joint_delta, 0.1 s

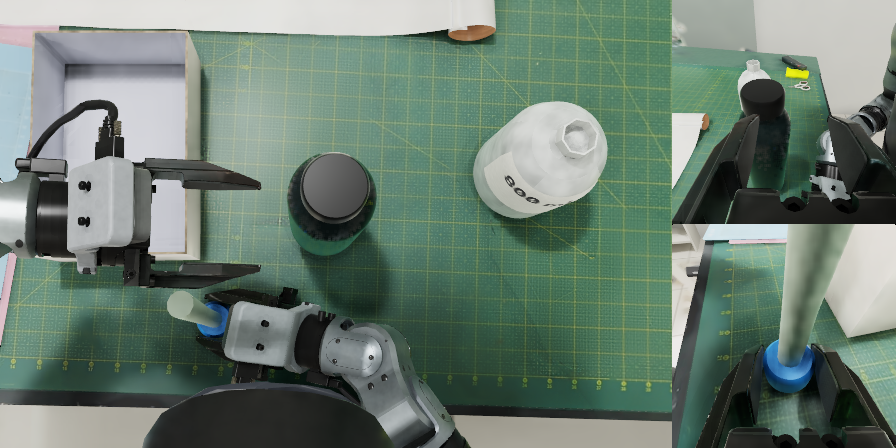R joints -1 -7 39 -24 -24 24 50, 133 86 16, 15 88 -45, 98 -18 -1, 35. L joints -111 103 -98 -33 -93 0 -50, 200 40 259, 1 -98 -21, -100 -2 4, 51. Camera 149 2 784, 10 -4 -99, 3 -100 5

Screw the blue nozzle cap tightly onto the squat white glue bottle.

R493489510476516522490465 L500500500500500500500499
